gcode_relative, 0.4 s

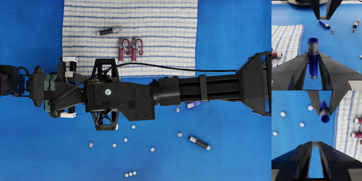R -30 38 120, 1 -4 -100, 100 -1 1, 7. L -16 71 70, -5 -100 -1, -100 5 0, 12. Camera -20 -14 860, 0 -1 -100, -2 -100 1

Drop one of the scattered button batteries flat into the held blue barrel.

T1 G91 G1 X8.8 Y14.0 Z-4.4 A0.1 B0.0 C-0.7 S2.6
T2 G91 G1 X0.0 Y0.0 Z0.0 A0.0 B0.0 C0.0 S0.0
